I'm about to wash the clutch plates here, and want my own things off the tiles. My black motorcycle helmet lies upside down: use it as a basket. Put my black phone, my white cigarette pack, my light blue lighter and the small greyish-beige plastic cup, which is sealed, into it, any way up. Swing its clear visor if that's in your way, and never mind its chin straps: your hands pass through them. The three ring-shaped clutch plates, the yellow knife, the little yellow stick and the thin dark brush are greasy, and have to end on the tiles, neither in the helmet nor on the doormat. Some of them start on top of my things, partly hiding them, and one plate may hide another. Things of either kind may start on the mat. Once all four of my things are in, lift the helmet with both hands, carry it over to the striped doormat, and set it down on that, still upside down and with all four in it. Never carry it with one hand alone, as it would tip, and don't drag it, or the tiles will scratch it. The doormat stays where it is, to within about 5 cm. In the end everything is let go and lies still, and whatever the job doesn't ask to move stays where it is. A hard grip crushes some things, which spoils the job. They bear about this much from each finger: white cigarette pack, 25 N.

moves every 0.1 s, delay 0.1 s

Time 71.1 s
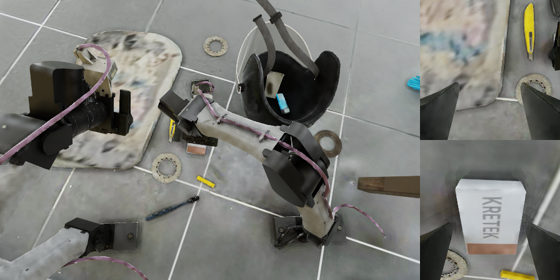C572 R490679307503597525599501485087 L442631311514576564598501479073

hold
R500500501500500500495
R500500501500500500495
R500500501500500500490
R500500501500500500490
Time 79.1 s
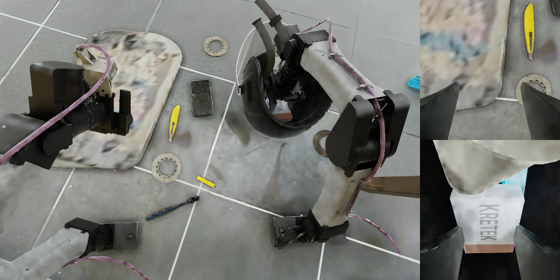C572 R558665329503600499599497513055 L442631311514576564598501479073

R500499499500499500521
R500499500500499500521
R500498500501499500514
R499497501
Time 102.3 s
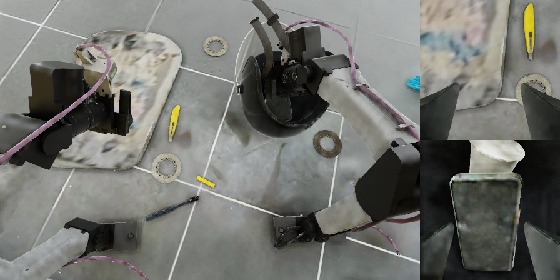C572 R555655340497588548600499509084 L442631310514576564598501479074

hold
R501495503 L507498501502500499500
R502488505 L514496502503499499500
R503478509502500500500 L526492503505498498500
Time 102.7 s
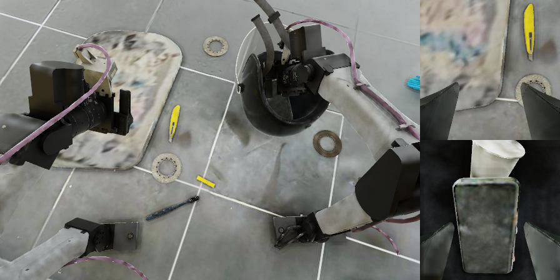C572 R556652341497587548600499509084 L443630311514575565598500478074

R502473511503500500500 L536489503506496498500
R501473511 L536487505506494497500
R500470512503500500500 L536485508507492497500
R500470514504500500500 L537480510509491497500
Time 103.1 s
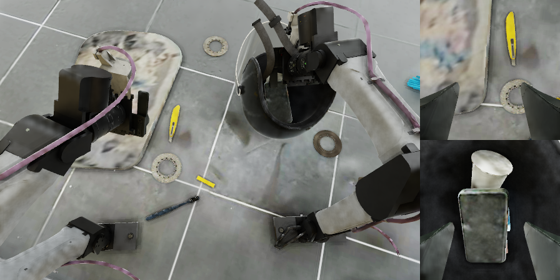C572 R556640344496585553600499508084 L455629311516572568598499478074

R500472514504500500500 L540478510510491497500
R500486510 L526482509508492497500
R501487508502500499500 L525483510508492497500
R502485506501500499500 L530481510509492497500
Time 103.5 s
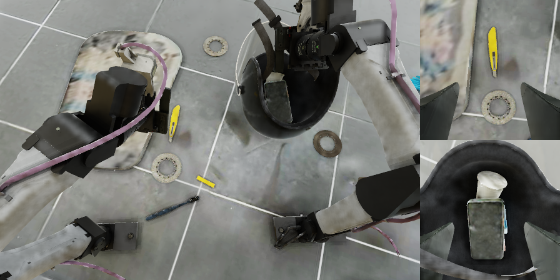C572 R555629348495580559600500508084 L466626312514567573598499482074

R502475508504501499500 L541479510510493496500
R502483508503501499500 L528483508508493497500
R506486504504501499500 L526483508508492497500
R510484500505501499500 L531480509509492497500
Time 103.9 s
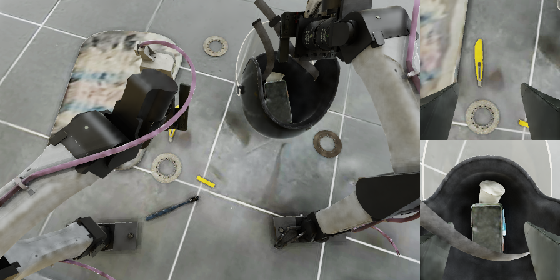C572 R555620349494576565600501508084 L477622314512562578599498486074

R513474499508501499500 L541479509510493496500
R510475498507500499500 L528484508508494497500
R513475495510499500493 L527484508508493497500
R517478492512499500493 L531481509509493497500
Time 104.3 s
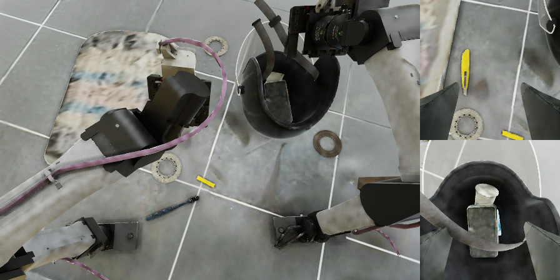C572 R559612349495570571600500507081 L487619316511557582599497489074

R522482486512499500500 L542480509510493496500
R514493487506498500500 L529486506508494497500
R514504487505497500500 L528487507509494497500
R517512487506496500500 L532484508510493497500
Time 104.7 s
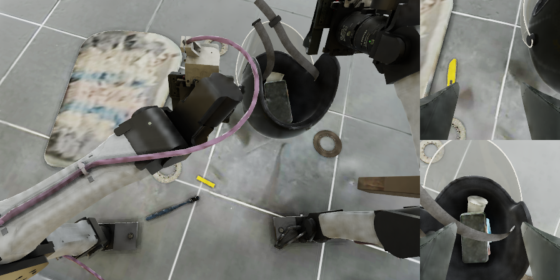C572 R566603346495557582600500506077 L498616318509551586600496492074

R523514481507496500500 L542482509511493497500
R515510485504496500500 L530488506508494498500
R512514485505495501500 L528491508508494498500
R513523486507495502500 L531490510509493497500
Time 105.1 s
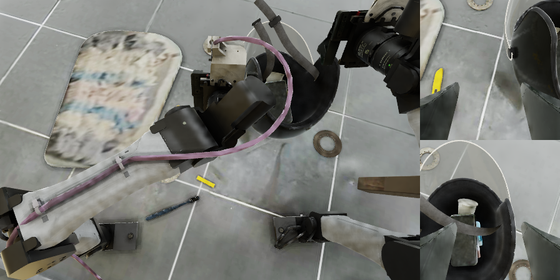C572 R573602342494547588600500507077 L510614320507544589600494495074

R518532482507495502500 L540490510511493497500
R510526486503495501500 L529495506508495498500
R504527488503494502500 L524499507507495499500
R502528492503495502500 L520498509508494498500
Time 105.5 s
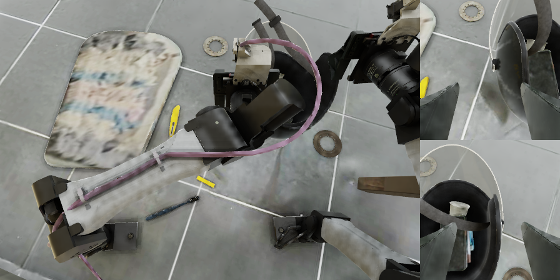C572 R579606338492536593600500508077 L520614323504538592600493498074

R504533490502496502500 L522499510508495498500
R503530492501496502500 L520504506506496500500
R502527493500496502500 L517503504505496500500
R501524494500496502500 L514500503505497500500
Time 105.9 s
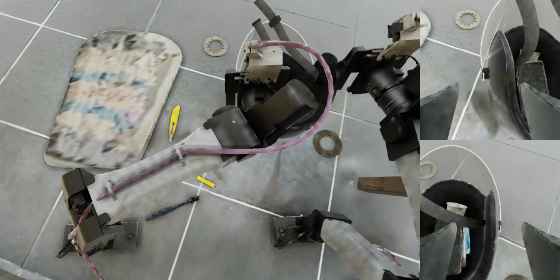C572 R582611335491530595600501510077 L526616327502533595600491501074

R500523495499496502500 L512498502505497500500
R499522495499497501500 L510499502504498500500
R499522496499497501500 L510501502504498501500
R500522496499497501500 L510502502504498501500
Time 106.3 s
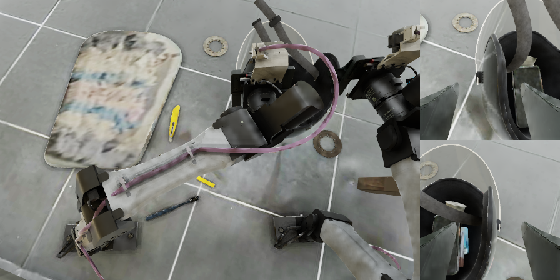C572 R583613334489527596599501511077 L529616329500530596599489503074

R500522496499498502500 L510503501504498502500
R499520497498498501500 L508501499503499502500
R498518497497498501500 L506499498
R498515498497498501500 L505497498
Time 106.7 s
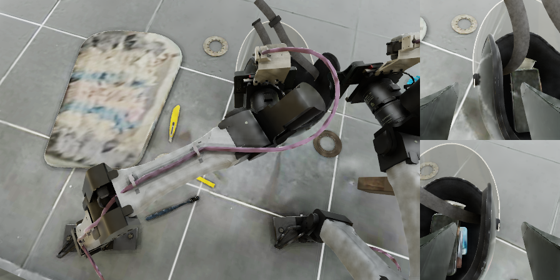C572 R583615333488525596599501512077 L530618329499528596599489504074

R498515498497499501500 L504497497
R498515499497499501500 L504497497
R498516499497499501500 L504497497
R498513499497499501500 L504498498
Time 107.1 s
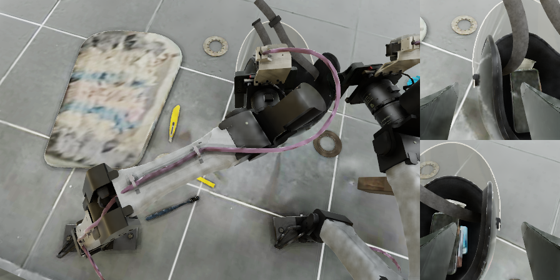C572 R583617333487526596599502513077 L530617329499527596599490504074

R499508500 L503499499
R499505501
R500504501
R500504501
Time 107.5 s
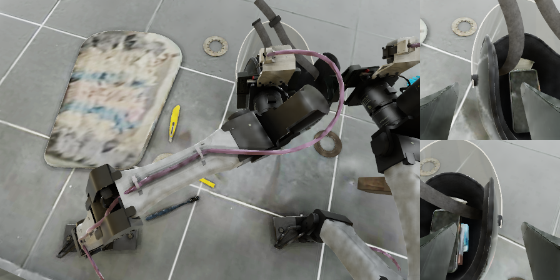C572 R583618333486527595599502513077 L531617329498526596599491504074

R500503500
hold
hold
hold
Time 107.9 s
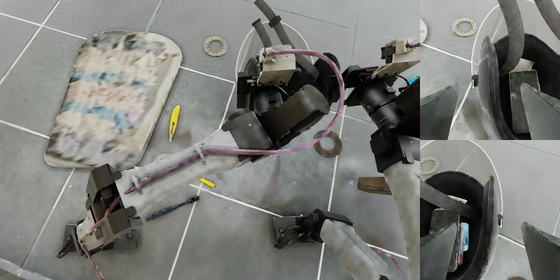C572 R583618333486527595599503513077 L531617329498526597599490504074

hold
R499508503501500502500 L500508503500500502500
R498516505502500503500 L500515507499500505500
R497521509502500504500 L499520512499500507500
R496519510501500505500 L498521515499500507500
R495514511500500504500 L496516515499499505500
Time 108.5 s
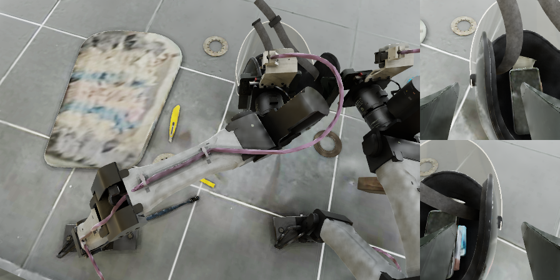C572 R583624336486524596599503513077 L533621330499526597600494503074

R495510509500501504500 L494511515499499504500
R495507508501501503500 L493508516
R495505506500501503500 L493505515
R495504506 L494504514
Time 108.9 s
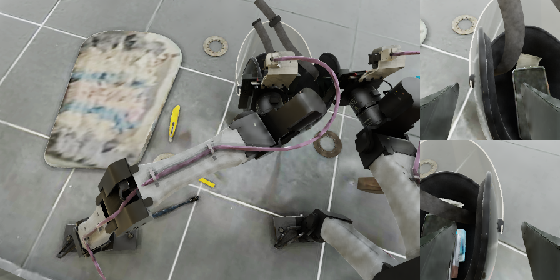C572 R583627338486523596599505514077 L533624333497526596600498504074

R496502507 L495504514
R496501509 L495505515
R496499509 L495505515
R497497507 L495503512
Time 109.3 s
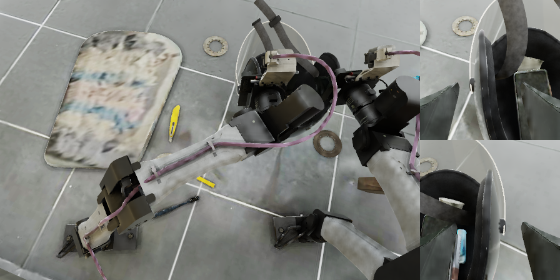C572 R582630340485525596599506514077 L533626335497526596600498504074

R497494505 L496502509
R498492505 L496501508
R498492504 L496501508
R498492504 L496501508
R498492504 L496501507
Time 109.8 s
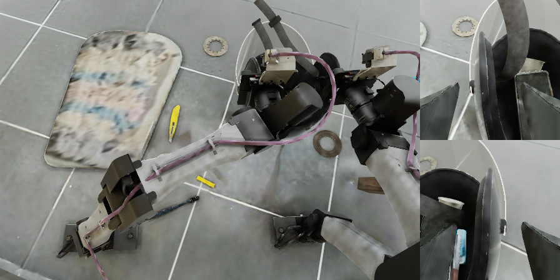C572 R582630340485525596599506514077 L533626336497526596600498504074

R498493504 L496501506
R499493503 L497501504
R500494503
R501493502
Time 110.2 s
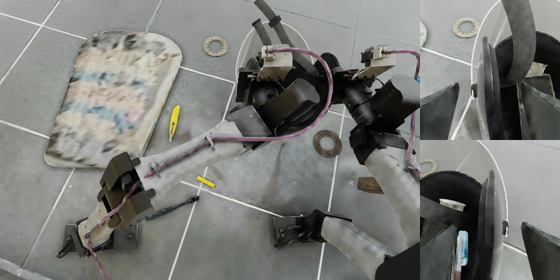C572 R582630341486524596599507513077 L532626337497527596600498504074

R500494502
R500496501
hold
hold
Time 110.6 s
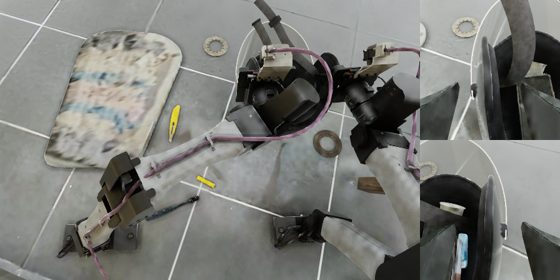C572 R582628341486523596599507512077 L532626337497527596600498504074

hold
R500500500501499500460 L499501500500500501460
R500500500501499500460 L500501499500500501460
R500501500500499500460 L499501499500500501460
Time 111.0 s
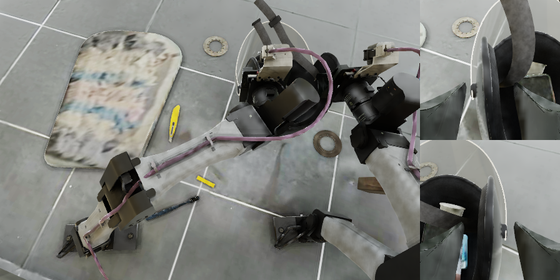C572 R582628342486522597599507513038 L532626337497527596600498504035

R500503499499500500463 L499501500500500500465
R502503499499501500470 L500501499500500500468
R502503499499500500471 L500501499500500501468
R501503499499500500471 L499501499500500501468
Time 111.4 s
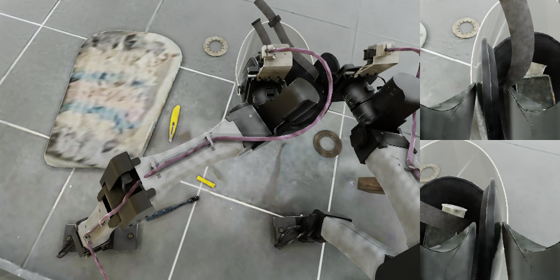C572 R581628341485522596599507513031 L532626337497526596600498504032

R500503499
R500502499
R500502499
R500502500
R500502500
R500502500
hold
R500502500
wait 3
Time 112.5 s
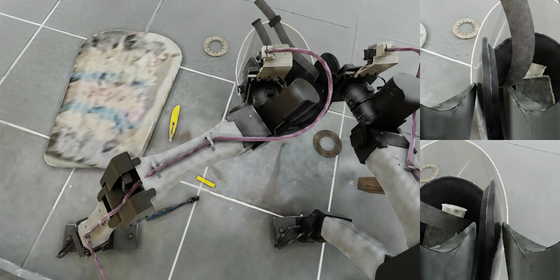C572 R581628341486522596599507513031 L532626338497526597600497504032

R500499500 L499499499
R500497500 L499496499
R500489499 L499489499
R500482499 L500482499
R501472499 L500470500
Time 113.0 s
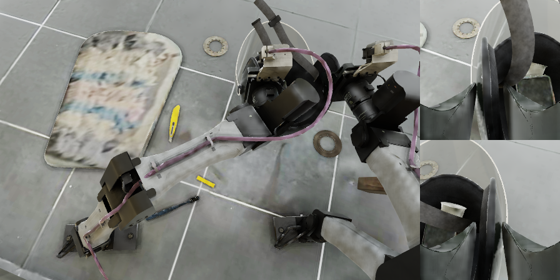C572 R581628341485526595599506514031 L531626337496527596600498504032

R502461500504501501490 L501459501
R501453501506501501490 L501453501503500497490
R501445503510500501490 L500449502505499496490
R501441505513500500490 L499448503506499494490
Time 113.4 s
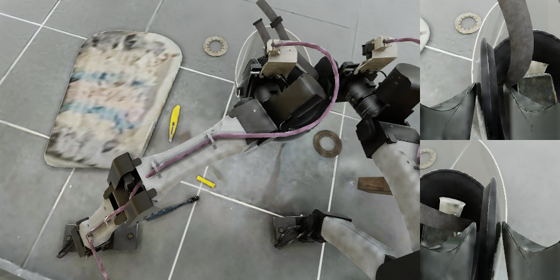C572 R581629339486536592599509511030 L532625336497533594600504502032

R500438506516499500490 L498448503507498493490
R499438507517498500490 L497449503508498492490
R499438508518498499490 L497449503509498492490
R499438508518498499490 L497450503509498491490
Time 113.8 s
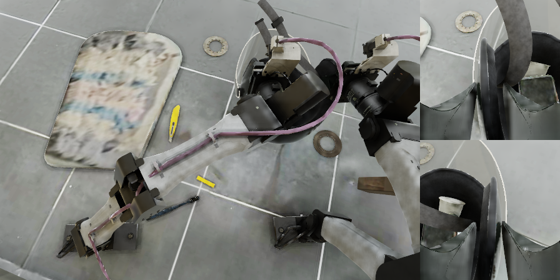C572 R582629339487539591599509510030 L532624336497534594600506502031

R499438509518498499490 L497450503509498491490
R498438509519498500490 L497450503509498492490
R498438509519498500490 L496450503508497492490
R498443507518498500490 L496453502508498492490
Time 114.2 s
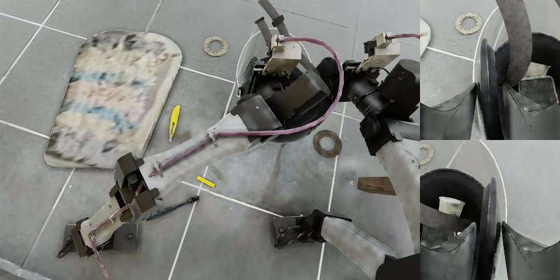C572 R582626340487536592599510510030 L532622337496532595600505503031

R498452504515498499490 L497461501506499492490
R498469500510498498490 L498474499503500494490
R496484498504497499490 L496480497501500497490
R496492499502497500490 L496483498501500497490
